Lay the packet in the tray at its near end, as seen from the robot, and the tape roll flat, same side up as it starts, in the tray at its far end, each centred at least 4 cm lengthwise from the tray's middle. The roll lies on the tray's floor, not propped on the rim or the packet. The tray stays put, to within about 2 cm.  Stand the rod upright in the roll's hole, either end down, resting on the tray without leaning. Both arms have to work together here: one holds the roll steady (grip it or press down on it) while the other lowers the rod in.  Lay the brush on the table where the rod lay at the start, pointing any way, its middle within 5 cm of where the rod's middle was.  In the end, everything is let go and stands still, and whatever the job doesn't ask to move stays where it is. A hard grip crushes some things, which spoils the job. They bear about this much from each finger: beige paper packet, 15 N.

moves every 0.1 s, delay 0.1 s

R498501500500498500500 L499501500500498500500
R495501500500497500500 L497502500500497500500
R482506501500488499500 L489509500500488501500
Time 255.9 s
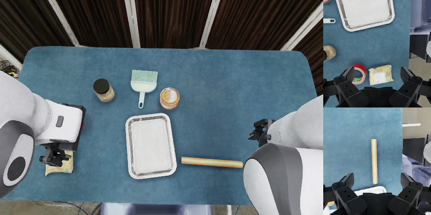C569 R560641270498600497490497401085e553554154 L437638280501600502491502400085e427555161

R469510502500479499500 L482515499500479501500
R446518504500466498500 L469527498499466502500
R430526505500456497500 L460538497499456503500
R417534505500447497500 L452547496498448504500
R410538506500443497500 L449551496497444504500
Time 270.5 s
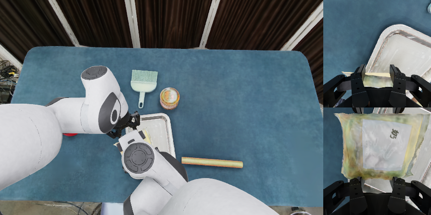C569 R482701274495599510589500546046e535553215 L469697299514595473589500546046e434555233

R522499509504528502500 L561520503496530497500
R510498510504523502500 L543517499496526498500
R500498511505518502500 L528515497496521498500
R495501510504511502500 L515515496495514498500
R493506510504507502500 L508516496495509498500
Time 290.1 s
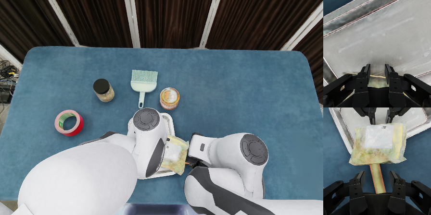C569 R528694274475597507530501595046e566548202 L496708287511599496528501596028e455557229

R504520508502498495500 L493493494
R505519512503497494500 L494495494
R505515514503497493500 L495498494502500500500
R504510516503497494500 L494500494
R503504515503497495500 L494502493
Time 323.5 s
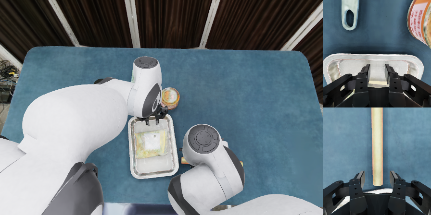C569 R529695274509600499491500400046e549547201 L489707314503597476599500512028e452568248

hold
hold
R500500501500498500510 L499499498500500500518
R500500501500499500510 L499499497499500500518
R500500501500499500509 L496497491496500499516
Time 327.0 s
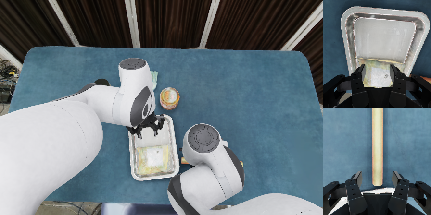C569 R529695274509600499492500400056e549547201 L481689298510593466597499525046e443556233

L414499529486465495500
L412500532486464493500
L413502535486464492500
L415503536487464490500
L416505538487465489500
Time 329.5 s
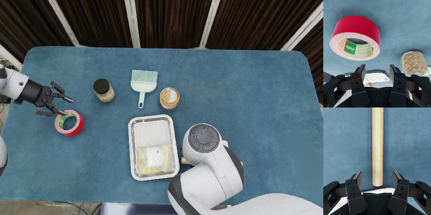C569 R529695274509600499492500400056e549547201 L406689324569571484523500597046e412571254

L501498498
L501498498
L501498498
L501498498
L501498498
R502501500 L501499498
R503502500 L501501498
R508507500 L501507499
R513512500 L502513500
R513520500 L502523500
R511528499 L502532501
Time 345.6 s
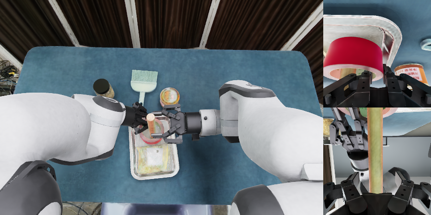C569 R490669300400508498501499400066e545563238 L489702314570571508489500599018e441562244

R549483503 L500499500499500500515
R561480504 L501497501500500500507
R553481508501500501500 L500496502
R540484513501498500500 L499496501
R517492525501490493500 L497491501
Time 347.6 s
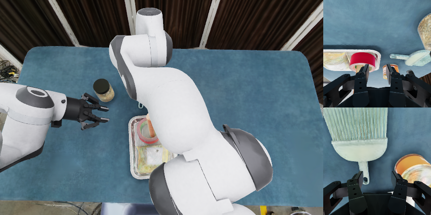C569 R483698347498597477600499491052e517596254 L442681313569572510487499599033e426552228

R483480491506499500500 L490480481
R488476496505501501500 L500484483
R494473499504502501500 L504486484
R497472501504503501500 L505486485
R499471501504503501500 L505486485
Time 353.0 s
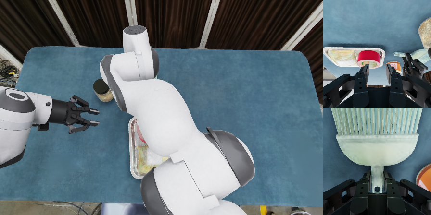C569 R477709346499597477600499492020e514601254 L439676309570571508488500599033e424550222

R498450500
R503432495
R511421490499501500490
R530431481498505500490
R548447472498508499490
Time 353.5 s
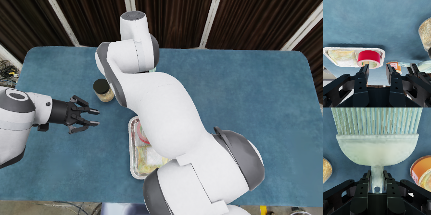C569 R477690349497598480600501490020e517594252 L439676309570571508488500599033e424550222

R569470456497513499490
R582486444497516499490
R584494432498518499490
R581496421498518500490
R572494412498519500490
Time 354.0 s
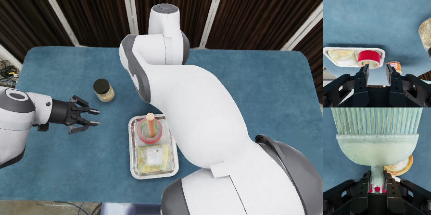C569 R502684338494598479596500471020e526575242 L439676309570571508488500599033e424550222

R565492406499519501490
R558491402500519501490
R554491399500519501490
R548492395500519501490
R542493392500519502490
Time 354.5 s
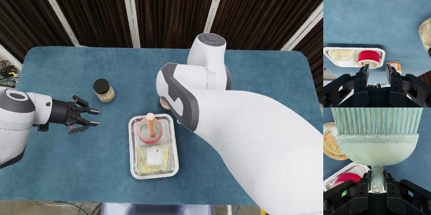C569 R525684312490598480585498447020e540557224 L439676309570571508488500599033e424550222

R535495389500518502490
R531497387501518503490
R525507393501517504490
R521515400501515505490
R514529420501511504490
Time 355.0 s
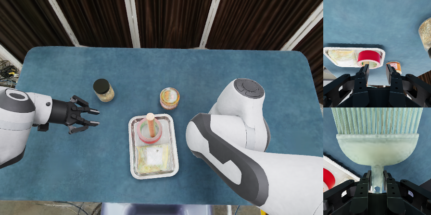C569 R539685281487598483570497429020e555548204 L439676309570571508488500599033e424550222

R509541438501508503490
R503549458500504502490
R499554471499502502490
R498551481
R502548486498498499490
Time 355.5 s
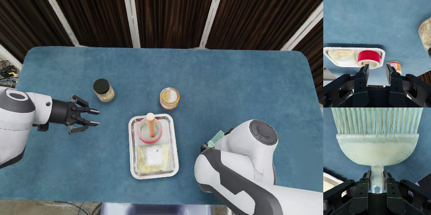C569 R540697268481597488563503423020e558547200 L439676309570571508488500599033e424550222

R505537488497497497490
R505525491498497498490
R502514492498498499490
R499508492
R498505490
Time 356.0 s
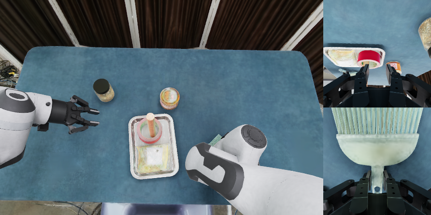C569 R542707267483598486564500423020e548550212 L439676309570571508488500599033e424550222

R497505489
R497505488
R498505488
R500504489
R501503492
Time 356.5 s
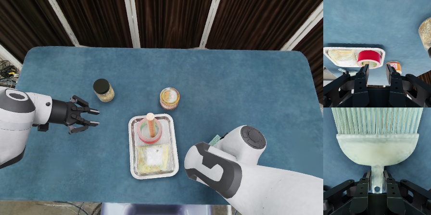C569 R540708266482597485565500424020e548550213 L439676309570571508488500599033e424550222

R502501496
R502500500
R502499502
R502499502
R501499501
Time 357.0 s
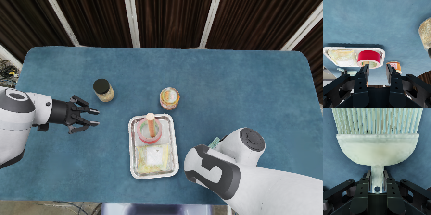C569 R541708265483597485565499424020e548550213 L439676309570571508488500599033e424550222

hold
hold
hold
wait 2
R500499500501499500530
R500499501501499500530
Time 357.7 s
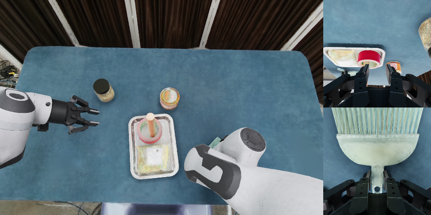C569 R541708265483597485565500424020e548550213 L439676309570571508488500599033e424550222

R500499500500500500530
R500499499500500500521
R499495500500500500510
R499491501
R499475506
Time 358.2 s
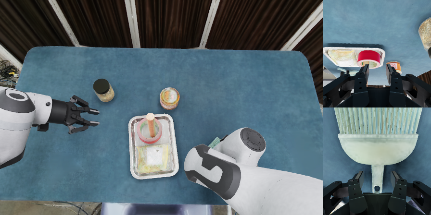C569 R541708265483597485566500425050e549550211 L439676309570571508488500599033e424550222

R498459511
R495444515500502502500
R493434517500503504500
R496443514501503504500
R499457509501503503500
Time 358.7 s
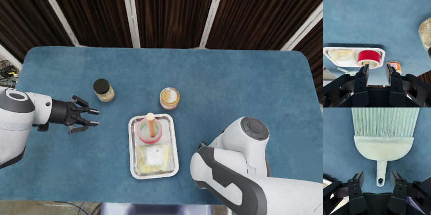C569 R540694270484598485567499426050e557547203 L439676309570571508488500599033e424550222

R502474503500503501500
R503487499
R504494498498502498500
R504496498498502497500
R505496498498502497500
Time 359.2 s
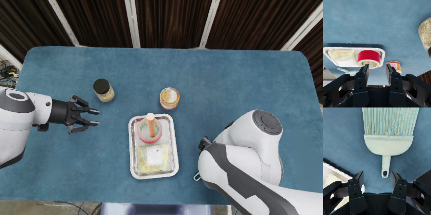C569 R540689272481597486566503425050e562547195 L439676309570571508488500599033e424550222

R505496498498502497500
R503495499
R502495501
R500495502
R499496501
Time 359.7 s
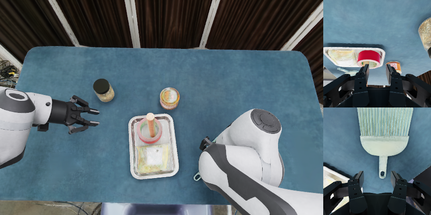C569 R541688271483597485565499424050e562547195 L439676309570571508488500599033e424550222

R499497500
hold
hold
hold
hold
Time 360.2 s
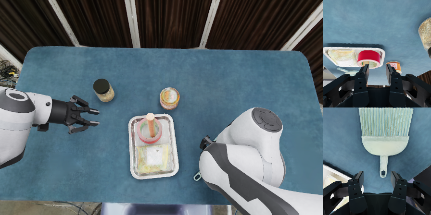C569 R541687271483597485565500424050e563547194 L439676309570571508488500599033e424550222

hold
hold
hold
hold
hold
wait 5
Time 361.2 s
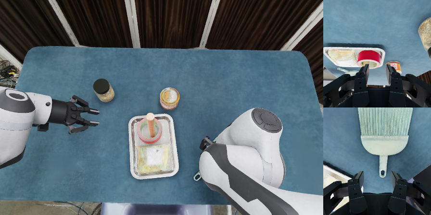C569 R541688271483597485565499424050e563547194 L439676309570571508488500599033e424550222

hold
hold
hold
hold
hold
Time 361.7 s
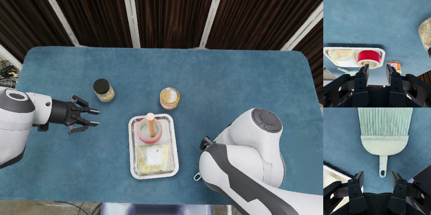C569 R541688271483597485565499424050e563547194 L439676309570571508488500599033e424550222

hold
hold
hold
hold
hold
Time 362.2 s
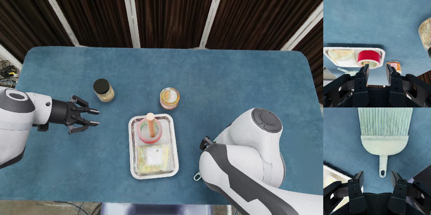C569 R541688271483597485565499424050e563547194 L439676309570571508488500599033e424550222

done
